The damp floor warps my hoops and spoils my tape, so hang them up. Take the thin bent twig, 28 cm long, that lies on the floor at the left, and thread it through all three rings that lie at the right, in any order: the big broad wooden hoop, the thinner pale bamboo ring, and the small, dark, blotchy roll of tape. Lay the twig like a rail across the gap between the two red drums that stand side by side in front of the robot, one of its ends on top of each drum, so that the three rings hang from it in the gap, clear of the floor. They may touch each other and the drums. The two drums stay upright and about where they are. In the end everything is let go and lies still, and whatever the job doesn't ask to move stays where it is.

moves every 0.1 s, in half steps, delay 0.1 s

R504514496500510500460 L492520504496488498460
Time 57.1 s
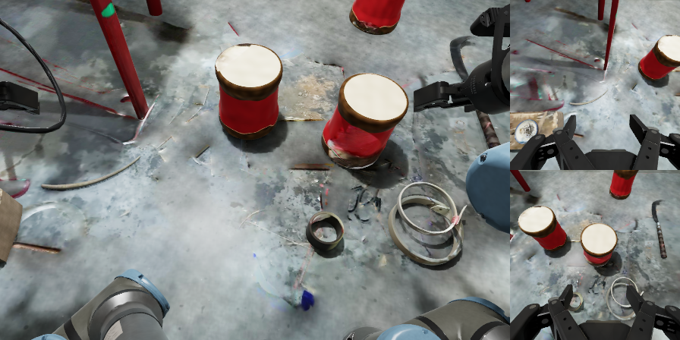C558 R590606355499587549600499503088 L408610348500588548600498505087

R508526494500520500460 L484540509494478494460
R519554487502540500460 L467580516489456487460
R525570483502554500460 L455604522485444485460
R529590477502568500476 L447628527481430481474
R531594477502572500484 L445634529481426481481
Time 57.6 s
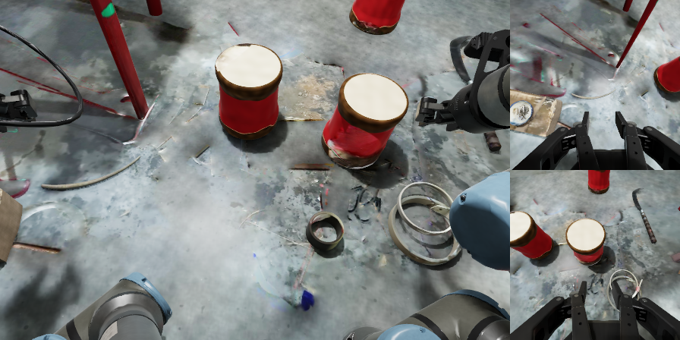C558 R594616352512587549597499476039 L401624351494591540594492534039

R531598475502574498500 L445638527481424481500
R533596476502572498500 L445636527479426481500
R531596475502572500500 L445636527479426479500
R533598476502574500500 L447636529479424479500
R531598475502574500500 L447634527481424481500
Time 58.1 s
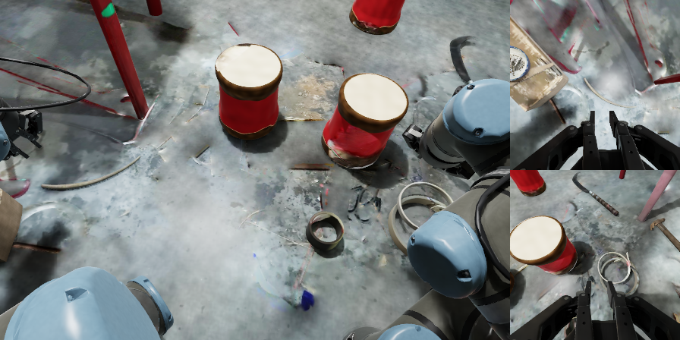C558 R602641346540586533563501422030 L387659359491598517550490586027

R531598475502574498500 L447632527481426481500
R531598473502574498500 L453614524483436483500
R533598474502574498500 L459600522485444485500
R531596473502572500500 L471570515490462492500
R529592475502570500500 L477550511492472494500
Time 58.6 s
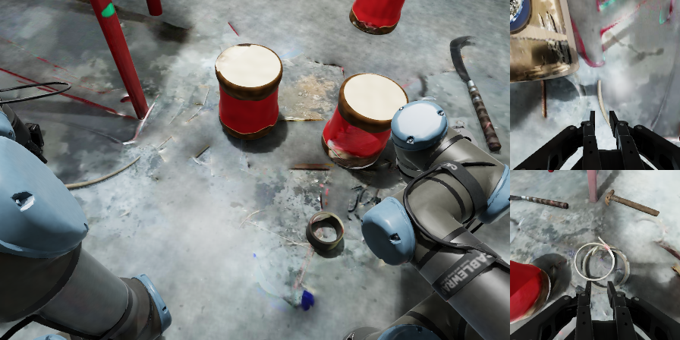C558 R608661341552585509514502401030 L377682364498600502506498600027

R525578477502560500500 L490522506496488498500
R521566481502550500500 L494510504498494498500
R515548487502536500500
R511538488500528500500
R506518494500514500500
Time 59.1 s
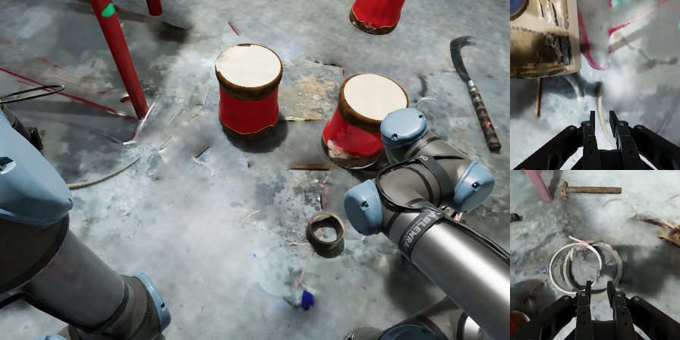C558 R613677337551585488471503404030 L375687365500600500497500600027

R504508496
hold
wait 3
R512520497498500498500 L500516498
R524538495496500496500 L502534498
R543568490492500494500 L502568496500498500500
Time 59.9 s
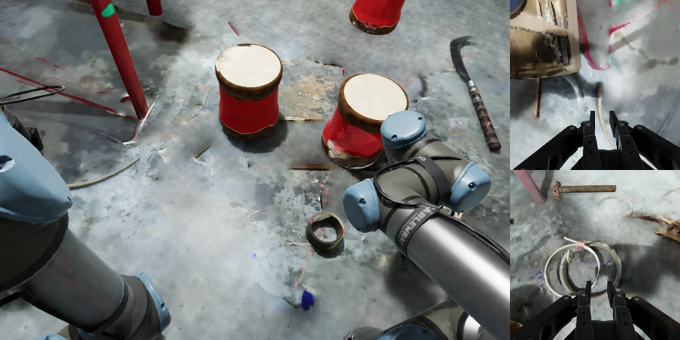C558 R615680336551585486469503405030 L375689365500600500497500600027

R553582487490500494500 L502588496
R551578486492500496500 L502590496500496500500
R541562488 L502576496
R528544491 L502554498
R524536491 L502542498
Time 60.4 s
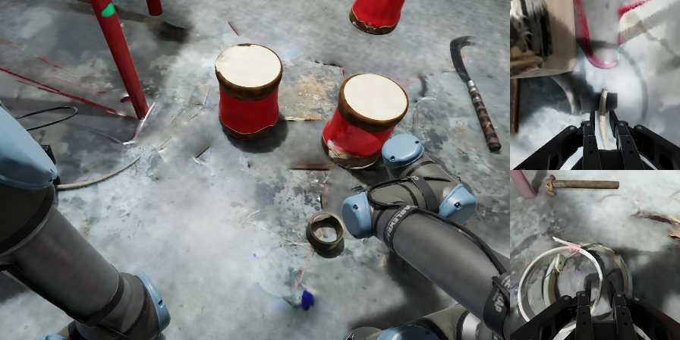C558 R625696334554582482469500405030 L375706364500600500495500600027

R512518495 L502520498
R506508496 L502508498
hold
hold
hold
R500500500500500498470 L500500500500500500472
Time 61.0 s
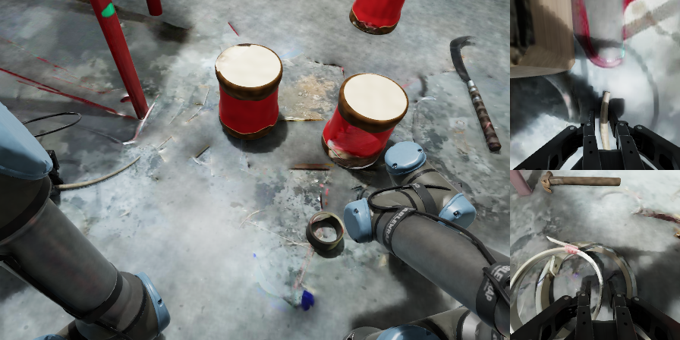C558 R628699333554582482469500405030 L375710364500600500495500600027

R500500500500500498470 L500500500500500500472
R498498500500500500472 L500498500500500500473
R498498500498500500488 L500498500500500500487
R498478500498500500493 L500476500500500500487
R498456502500500500493 L500456500500500500487
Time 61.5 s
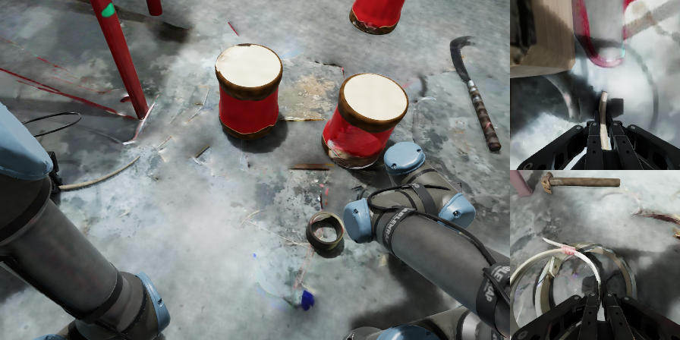C558 R628699332555582481469499405008 L376709364500600500495500600013

R474418509507498514493 L526418505506504500490
R451396514513498529493 L552400510510508498490
R411390522522496551493 L595398517520514499490
R389402525525496563493 L619414520524518497490
R371408528529496571493 L637422521526520499490
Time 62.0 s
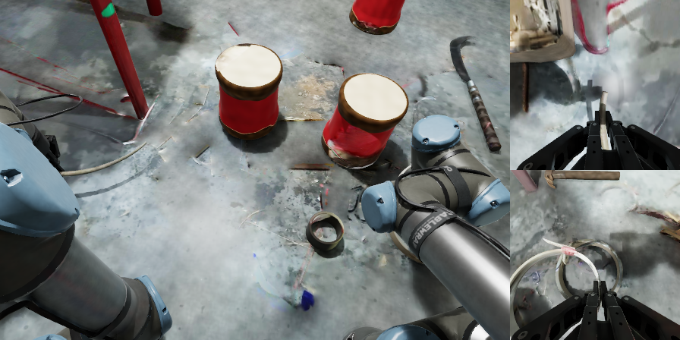C558 R617680335536593490470501405008 L387691366501600508501492600013

R371408528529496571493 L635422523526520497490
R371406528529496571493 L635424521526520497490
R373406528529496571493 L635424521526520497490
R372404530531496572493 L635424521526520499490
R373404528531496572493 L635422521526520497490
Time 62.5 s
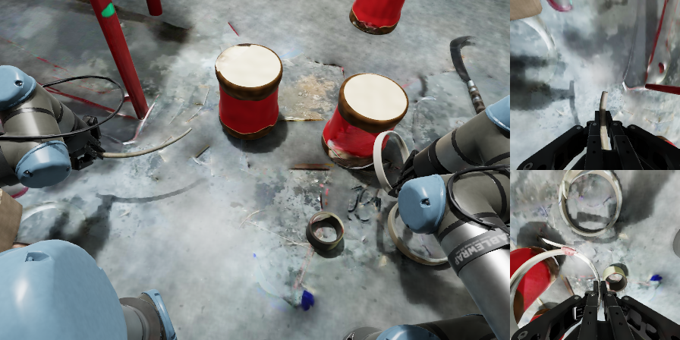C558 R587659341479597512471506404008 L418673370506596528516471594013

R375406526529496571493 L635422521526520497490
R377408524527496569493 L637422521526520497490
R393420521523496561493 L637422521526520499490
R409432518520496551493 L635422523528520497490
R437452513514498537493 L635420521528520497490
